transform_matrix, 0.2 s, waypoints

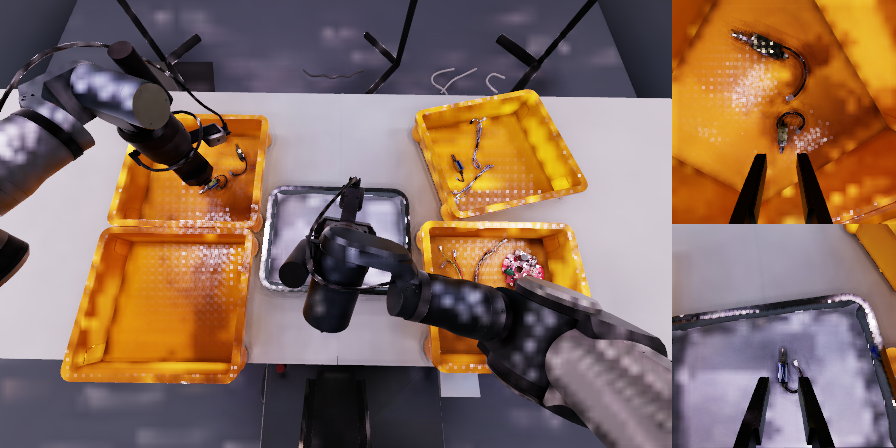R 299 -17 65, 50 -7 -86, -15 -99 0, 28. L 422 334 60, -1 1 -100, -68 -73 0, 28. Camera 147 3 602, 29 1 -96, 2 -100 0
right matrix: 0.854 -0.151 0.499 0.299 -0.132 -0.989 -0.073 -0.017 0.504 -0.004 -0.864 0.065; gripper: 0.028
left matrix: 0.731 -0.683 -0.010 0.422 -0.683 -0.731 0.009 0.334 -0.013 0.000 -1.000 0.060; gripper: 0.028

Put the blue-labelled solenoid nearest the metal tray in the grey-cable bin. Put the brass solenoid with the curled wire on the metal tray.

right matrix: 0.853 -0.154 0.498 0.298 -0.133 -0.988 -0.078 -0.017 0.504 0.000 -0.864 0.056
left matrix: 0.721 -0.693 0.000 0.424 -0.693 -0.721 0.008 0.333 -0.005 -0.006 -1.000 0.055
